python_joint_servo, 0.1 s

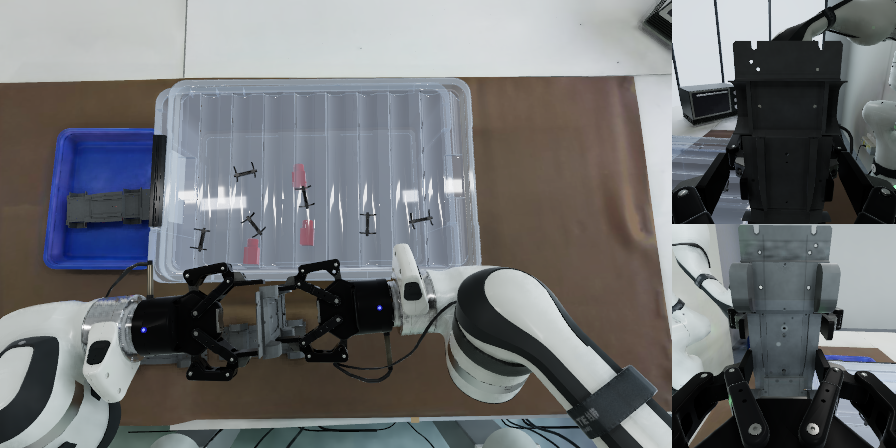R joints 50 -5 -17 -131 108 115 -132, 391 97 330, -7 100 1, 100 7 0, 68. L joints -16 -27 4 -150 -97 101 123, 393 103 359, 8 -100 0, -100 -8 1, 87. Camera 444 8 858, 14 0 -99, -1 -100 0
right.servo_j([0.876, -0.082, -0.290, -2.286, 1.892, 2.006, -2.297])
right.gripper.move(0.068)
left.servo_j([-0.286, -0.469, 0.066, -2.610, -1.688, 1.770, 2.155])
left.gripper.move(0.087)

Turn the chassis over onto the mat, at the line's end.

right.servo_j([0.877, -0.080, -0.289, -2.281, 1.884, 2.015, -2.287])
right.gripper.move(0.028)
left.servo_j([-0.255, -0.475, 0.084, -2.593, -1.610, 1.762, 2.122])
left.gripper.move(0.088)
